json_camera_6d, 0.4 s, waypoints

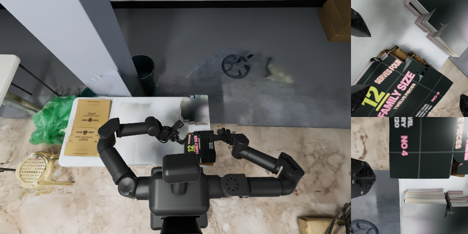R 340 107 1230, -7 -10 99, -2 -99 -10, 0. L 48 161 1214, 53 24 81, 52 66 -54, 82. Camera 1314, 0 -33 -94
{"right": {"position": [0.340, 0.107, 1.230], "rotation": [-0.997, 0.029, -0.068, -0.022, -0.995, -0.100], "gripper": 0.000}, "left": {"position": [0.048, 0.161, 1.214], "rotation": [0.669, -0.709, -0.221, 0.524, 0.662, -0.536], "gripper": 0.082}}

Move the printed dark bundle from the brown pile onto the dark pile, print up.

{"right": {"position": [0.335, 0.197, 1.193], "rotation": [-0.998, 0.008, -0.064, -0.010, -0.999, 0.039], "gripper": 0.000}, "left": {"position": [0.065, 0.256, 1.181], "rotation": [0.664, -0.701, -0.260, 0.510, 0.679, -0.529], "gripper": 0.083}}
